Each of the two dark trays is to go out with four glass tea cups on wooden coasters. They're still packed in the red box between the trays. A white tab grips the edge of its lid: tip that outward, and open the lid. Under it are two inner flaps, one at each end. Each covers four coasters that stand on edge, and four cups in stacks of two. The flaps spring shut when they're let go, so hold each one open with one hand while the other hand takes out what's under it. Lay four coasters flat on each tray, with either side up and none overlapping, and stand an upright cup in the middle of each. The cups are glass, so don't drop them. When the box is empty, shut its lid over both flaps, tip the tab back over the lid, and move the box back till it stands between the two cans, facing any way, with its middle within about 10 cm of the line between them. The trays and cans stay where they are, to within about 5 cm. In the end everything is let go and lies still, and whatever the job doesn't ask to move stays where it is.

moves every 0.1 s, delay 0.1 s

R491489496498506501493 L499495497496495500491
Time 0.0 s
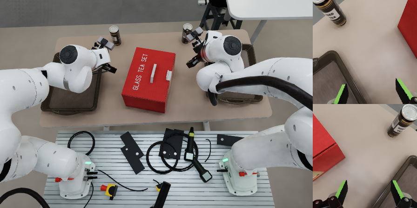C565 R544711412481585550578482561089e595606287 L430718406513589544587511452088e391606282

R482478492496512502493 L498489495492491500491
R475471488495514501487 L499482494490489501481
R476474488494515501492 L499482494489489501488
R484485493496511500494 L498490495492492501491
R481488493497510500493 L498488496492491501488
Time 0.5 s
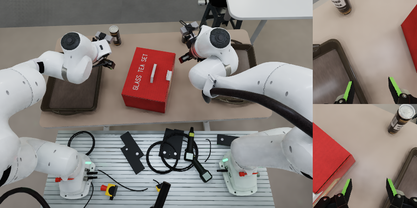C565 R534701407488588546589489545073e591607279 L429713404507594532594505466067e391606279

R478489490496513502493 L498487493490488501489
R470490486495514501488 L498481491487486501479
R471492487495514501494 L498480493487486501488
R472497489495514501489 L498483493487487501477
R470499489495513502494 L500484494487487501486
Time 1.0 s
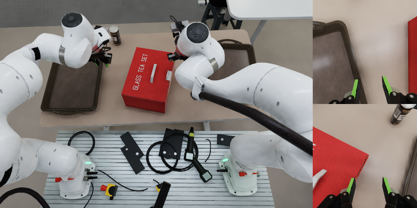C565 R522696401495591541597494523059e586607278 L428705400501599514599501488045e392606279

R469498489496513501487 L500485495490489500482
R469498488496513501492 L499487496492491500489
R469499487496514501487 L500494497496496500494
R470498489495513501494 L501498499
R482499494497507500495
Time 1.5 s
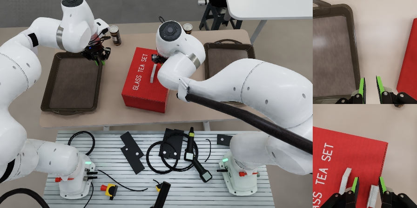C565 R506696393501594533600499500042e582607283 L427699397500600500600500503025e393606283

R485499496498506501494
R486499495498508501493
R481499491497507500500
R487498495498505500500
R492499498499504501495
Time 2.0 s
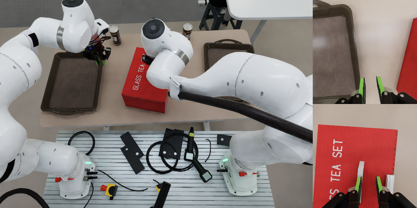C565 R497696389504596528599499487033e579607290 L427699397500600500600500502025e393606284

R492500497499504501495
R491499497499504500500
R493499499499503500500
R494499499499503500500
R493499498499503500500
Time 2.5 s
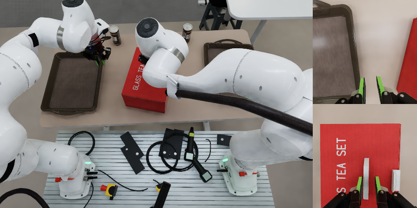C565 R493695388505596526598500481028e579607293 L427699397500600500600500502025e393606284

R494499497
R497500499
hold
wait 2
R500508501
R500516500500501500500
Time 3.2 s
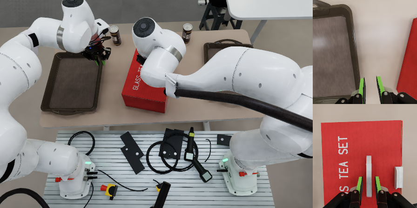C565 R492696387505597525598500479028e579608295 L427699397500600500600500502025e393606283

R499521501
R499519501
R499510501500501500472
R499504500500501500472
R499499501500500500476
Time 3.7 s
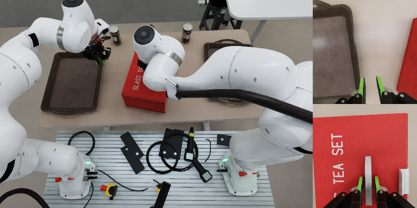C565 R492703387506597525597500478020e578608299 L427699397500600500600500502025e393606283

R500500500500500500485
R500500500500500500488
R500500500500500500488
R500500500500500500488
hold
R500497500
R500495500
R500495500500497500490
R500495501500495500490
R500495502501490501490
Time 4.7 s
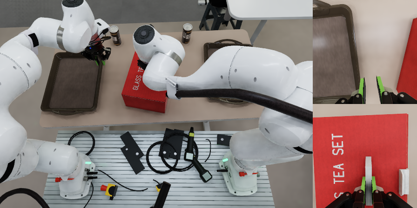C565 R492703387506597525598499480013e579608299 L427699397500600500600500502025e393606283

R499495503501487501490
R500495504501484501490
R499495504501482500490
R499495505501481501490
R498495504501481501490
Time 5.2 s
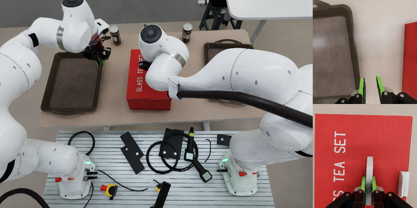C565 R492703388499597525600499507014e579607296 L427699397500600500600500502025e393606283

R499495504500481501490
R498495504500481501490
R498496504500481501490
R497496504501481502490
R496496503501481502490
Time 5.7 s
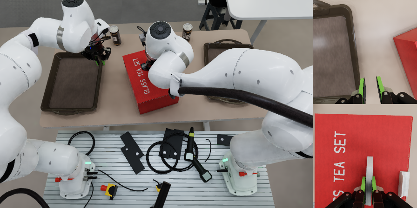C565 R491703390491597523592499540014e581607296 L427699397500600500600500502025e393606283

R497496503501481501490
R497496503500481501490
R496496504500481501490
R495496504500481501490
R495496503500481501490
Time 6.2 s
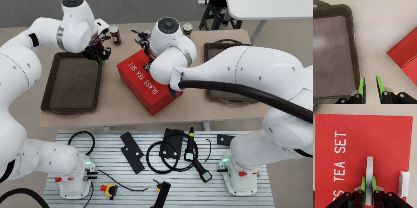C565 R490703391483597519572499569014e582607297 L427699397500600500600500502025e393606283

R495496502500481502490
R495496502500481501490
R495496502500481501490
R494496502499481501490
R495496502499481501490
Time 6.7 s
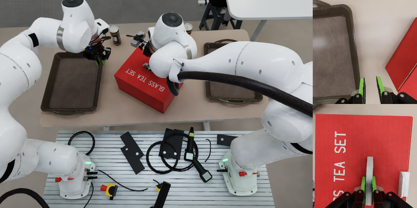C565 R489703392478597512545500589014e582607301 L427699397500600500600500502025e393606283

R495496502500481501490
R494496501500481501490
R495496500500480501490
R495496501499483501490
R496496501499486501490
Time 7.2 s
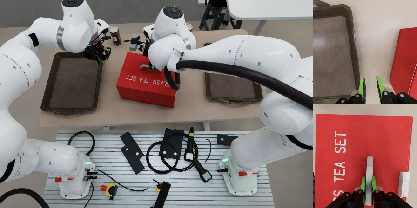C565 R487703392475597503512500599014e581608305 L427699397500600500600500502025e393606283

R496497500500490501490
R496498499500492501490
R497500499500496501490
R498501500
hold
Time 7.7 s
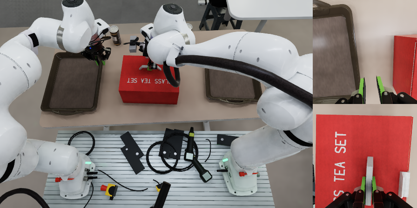C565 R486703392474597499498500600014e581609307 L427699397500600500600500502025e393606283

hold
hold
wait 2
R499501501500500500515
R499502501500500500515
R499489501500500500515
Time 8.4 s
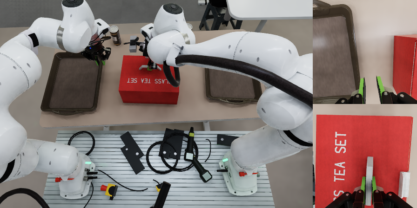C565 R486703392474597499498501600018e581609307 L427699397500600500600500502025e393606283

R501475501500501500506
R504474507500502499500
R505487511500503499500
R505498514500504499500
R503498509
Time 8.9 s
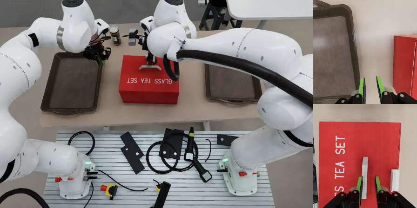C565 R486696396473596500500500600029e581609307 L427699397500600500600500502025e393606283

R503496506
R503498506500502499500
R503499508499503499500
R503499508
R504499507500502499500
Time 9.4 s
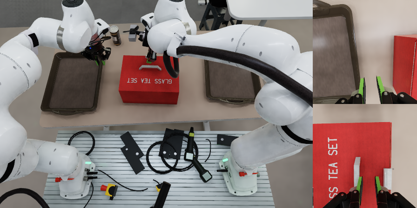C565 R486696400473596500503500600029e581609310 L427699397500600500600500502025e393606283

R504499507
R503499504
R502499502
R502499500
R503498500
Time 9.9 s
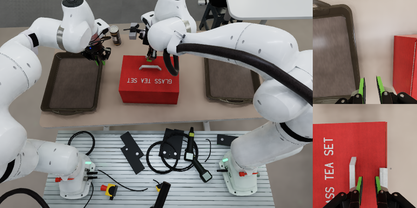C565 R486696402473596501504500600029e581610312 L427699397500600500600500502025e393606283

R503499500
R502498500
hold
hold
hold
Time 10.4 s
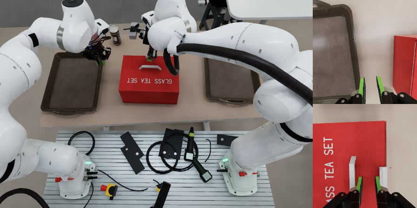C565 R487696402474596501505500600029e581610312 L427699397500600500600500502025e393606283

hold
R500513499
R500526499500501499500
R500524509
R499512519
R501500524
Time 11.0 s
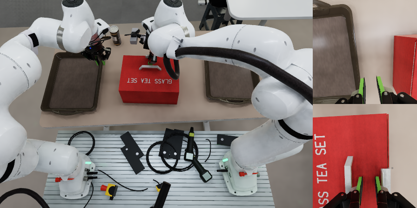C565 R487703404475597501506500600029e580611314 L427699397500600500600500502025e393606283

R501500523
R499489504
R498475486
R498477471
R498490472
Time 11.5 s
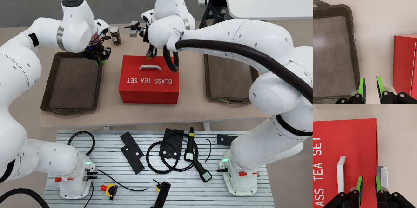C565 R487697406475597501505500600029e580611316 L427699397500600500600500502025e393606283

R498505481
R498502490
R499498490
R499498489
R499501489
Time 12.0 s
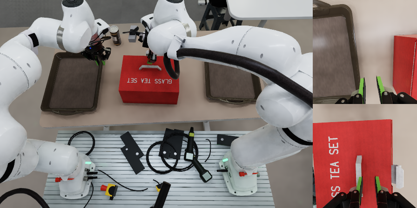C565 R487696398475597501505500600029e581609308 L427699397500600500600500502025e393606283

R499500492
R498500493
R498500493
R498500492
R499500494
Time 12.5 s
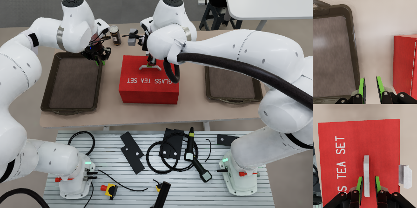C565 R487696393475597501505500600029e582608305 L427699397500600500600500502025e393606283

R499500497
R499500500
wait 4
R500508500
R500515500
R499520501500499501500
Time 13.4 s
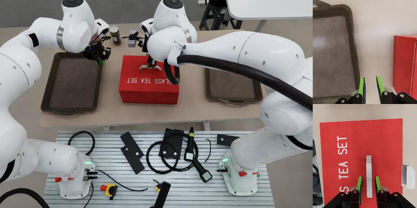C565 R487697392475597501506500600029e582608304 L427699397500600500600500502025e393606283

R499518501
R500509500500500501472
R500503500500500500472
R499498500500500500475
R500499500500500500485
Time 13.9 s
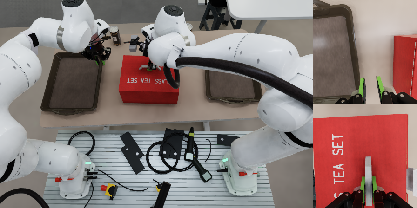C565 R486703392474596501505500600014e581608306 L427699397500600500600500502025e393606283

R500492498507500499488
R500485497513500499488
R500478494519501499488
R500479492520501499490
R500480491520501498490
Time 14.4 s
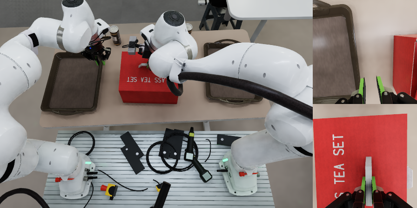C565 R486697391474595519504481598013e583607296 L427699397500600500600500502025e393606283

R500481490520501498490
R500482488520501498490
R500483487520500498490
R500484486520500498490
R500485485520501499490
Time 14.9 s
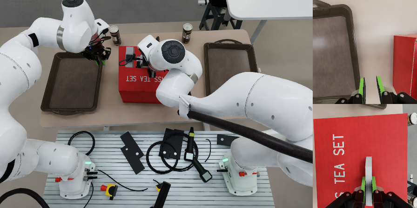C565 R486687386476582552504447585013e585608276 L427699397500600500600500502025e393606283

R500488487517501499490
R500491489514501499490
R500497495507501499490
hold
R500502501
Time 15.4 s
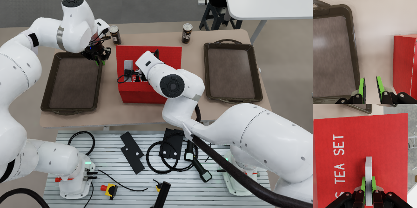C565 R486681381477568570503429570013e583613259 L427699397500600500600500502025e393606283

R500502501
R500502501
hold
hold
hold
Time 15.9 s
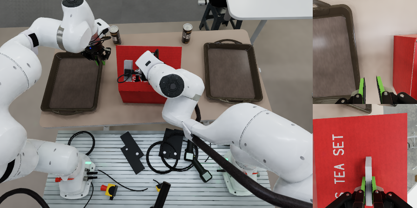C565 R486682381477568570504429571013e582613259 L427699397500600500600500502025e393606283

hold
R500501499499500500514
R501500499499500500513
R503491493497500500513
R505478489496500501500
